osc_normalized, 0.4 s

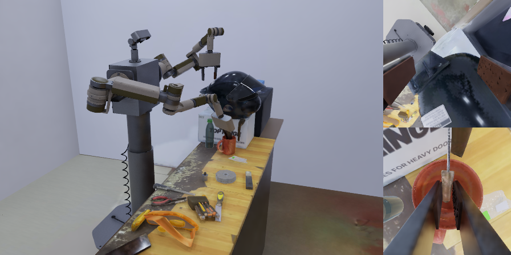R 500 213 103, 24 37 -90, 85 -53 1, 13. L 289 470 406, -1 0 -100, 69 72 -1, 84. Camera 935 -1682 872, -32 88 -34, 94 34 0

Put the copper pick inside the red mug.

[0.002, 0.000, -0.142, 0.000, 0.000, 0.000, 0.77, 0.000, 0.000, 0.000, 0.000, 0.000, 0.000, -1.00]
